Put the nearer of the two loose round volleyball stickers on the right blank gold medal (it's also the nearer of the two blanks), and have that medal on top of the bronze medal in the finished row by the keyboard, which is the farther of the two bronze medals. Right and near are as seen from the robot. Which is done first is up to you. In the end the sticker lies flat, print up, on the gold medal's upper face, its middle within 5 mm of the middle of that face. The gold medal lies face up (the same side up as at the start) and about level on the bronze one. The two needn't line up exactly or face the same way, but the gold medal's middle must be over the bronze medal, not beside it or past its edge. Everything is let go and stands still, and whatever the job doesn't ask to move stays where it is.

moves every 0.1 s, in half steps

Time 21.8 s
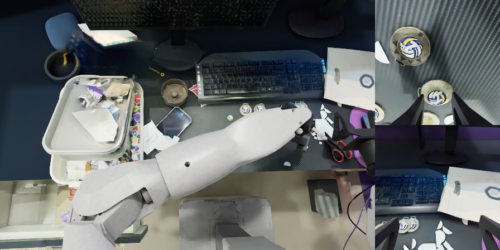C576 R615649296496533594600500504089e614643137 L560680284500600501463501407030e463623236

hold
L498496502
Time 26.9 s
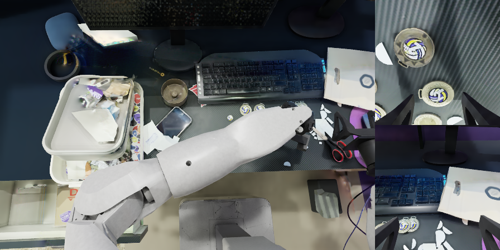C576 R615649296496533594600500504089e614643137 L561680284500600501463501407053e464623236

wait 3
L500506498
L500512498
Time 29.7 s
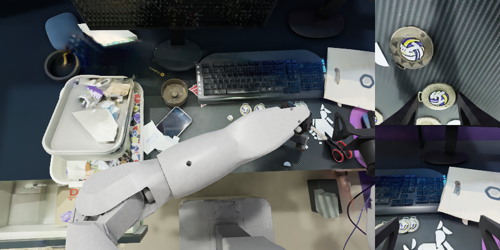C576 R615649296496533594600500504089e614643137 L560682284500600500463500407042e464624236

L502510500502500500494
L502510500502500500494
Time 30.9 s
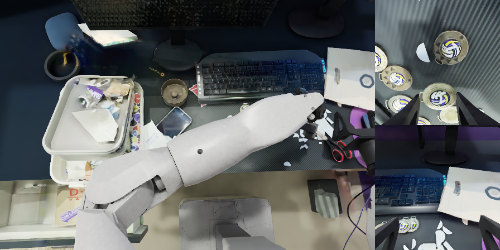C576 R615649296496533594600500504089e614643137 L566676292500600502463502407040e470621242

L519488529e519480531
L514492535
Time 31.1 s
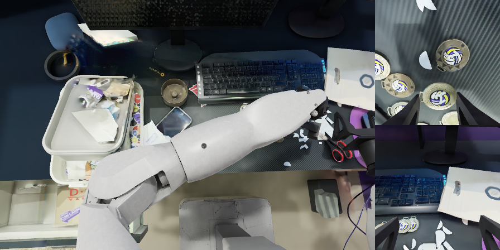C576 R615649296496533594600500504089e614643137 L567677293499600500463500407040e471620244

L512488537
L511486519
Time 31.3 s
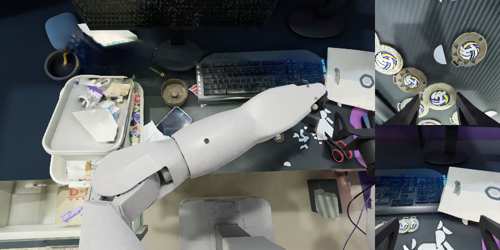C576 R615649296496533594600500504089e614643137 L567677296499600501463501407040e472619245

L511488513
L507492514
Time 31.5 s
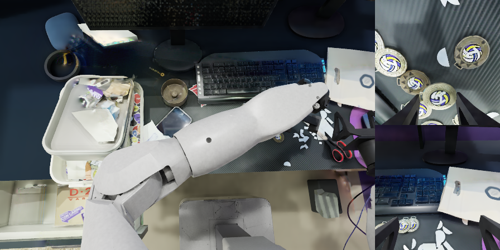C576 R615649296496533594600500504089e614643137 L568677297499600501463501407040e474619246

L509492516e507486518
L509492518e505482520
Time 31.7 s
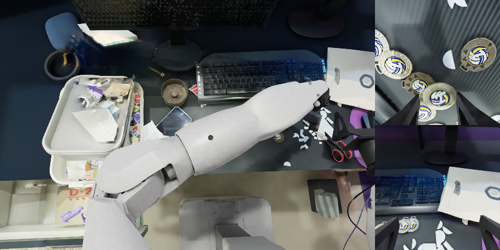C576 R615649296496533594600500504089e614643137 L569678298500600501463501407040e474619246

L507488520
L507490518
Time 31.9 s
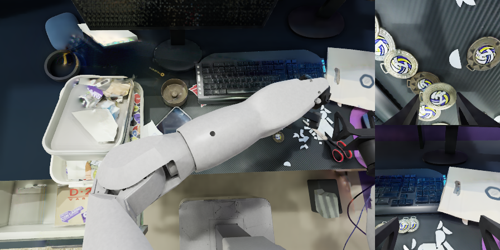C576 R615649296496533594600500504089e614643137 L570678300499600502463501407040e475618248

L506490510
L504490504
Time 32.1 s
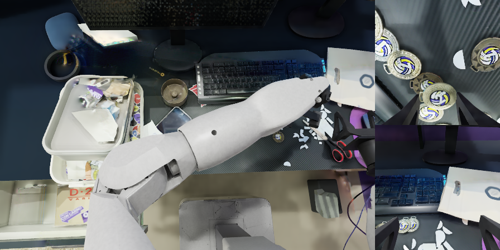C576 R615649296496533594600500504089e614643137 L570678300499600502463501407040e476618248

L502488502
L502488502
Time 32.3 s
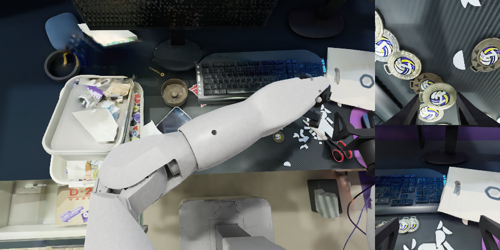C576 R615649296496533594600500504089e614643137 L570678301499600502463501407040e476617249

L500490504
L500494502
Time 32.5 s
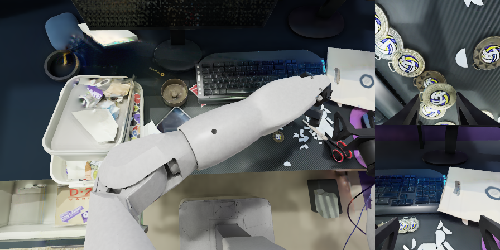C576 R615649296496533594600500504089e614643137 L570677301499600502463502407040e476617249

hold
hold
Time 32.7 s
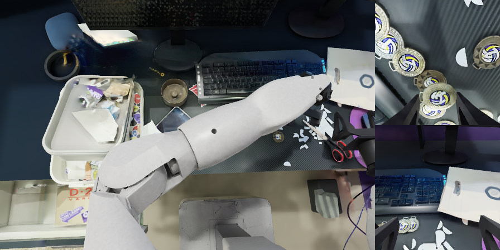C576 R615649296496533594600500504089e614643137 L570677301499600502463502407040e476617249

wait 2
L502506502
L506512506
L510514506
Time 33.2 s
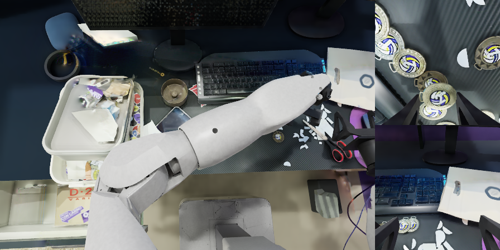C576 R615649296496533594600500504089e614643137 L570678302499600502463501407040e477617249

L510514504
L508514502
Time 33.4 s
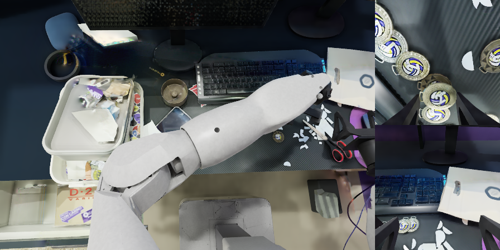C576 R615649296496533594600500504089e614643137 L571679303499600502463501407040e478618249

L506516502
L504514502
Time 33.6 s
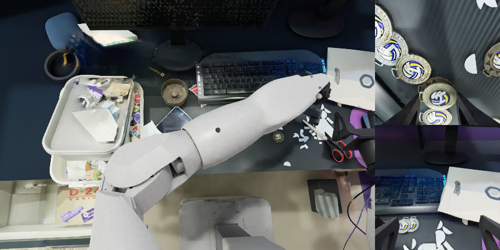C576 R615649296496533594600500504089e614643137 L571680303499600502463501407040e478618249

L504508500
L502502498
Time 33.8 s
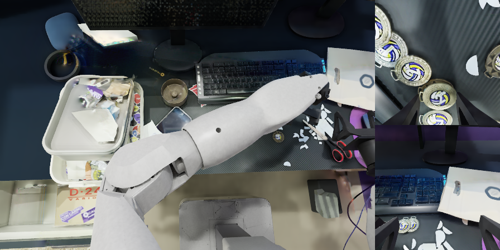C576 R615649296496533594600500504089e614643137 L571681303499600501463501407040e479618249

hold
hold
L502502500500500500514
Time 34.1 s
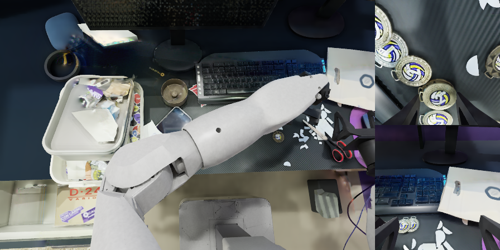C576 R615649296496533594600500504089e614643137 L571681303499600502463501407042e479618249

L502502498500500500508
hold
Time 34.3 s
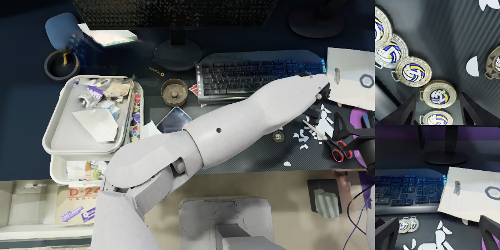C576 R615649296496533594600500504089e614643137 L572681303499600502463501407049e479618249

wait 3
L500486500
L500470500
